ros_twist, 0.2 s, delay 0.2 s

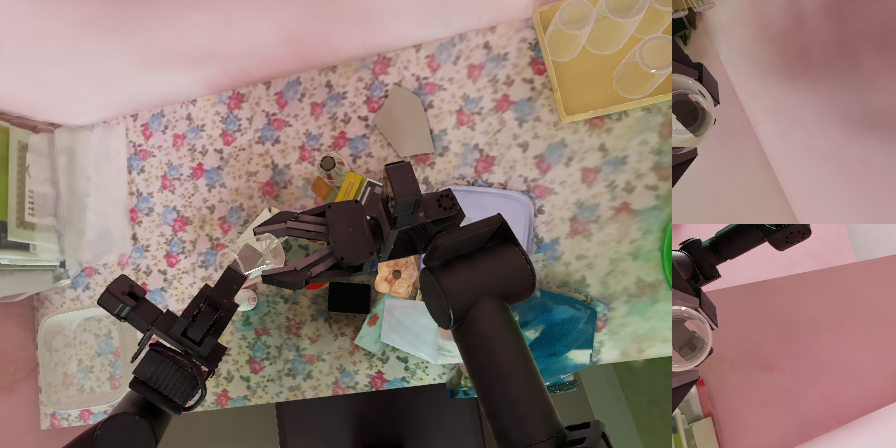R 320 -58 322, -5 94 34, 95 15 -26, 48. L 312 -22 317, 57 -74 35, -49 3 87, 52. Camera 259 -257 870, 15 20 -97, -14 -97 -22

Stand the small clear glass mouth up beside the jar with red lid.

right_twist: {linear: {x: -0.005, y: 0.000, z: 0.000}, angular: {x: 0.01, y: -0.04, z: 0.03}}
right_gripper: {position: 0.064}
left_twist: {linear: {x: 0.000, y: 0.000, z: -0.006}, angular: {x: 0.00, y: 0.04, z: -0.01}}
left_gripper: {position: 0.042}
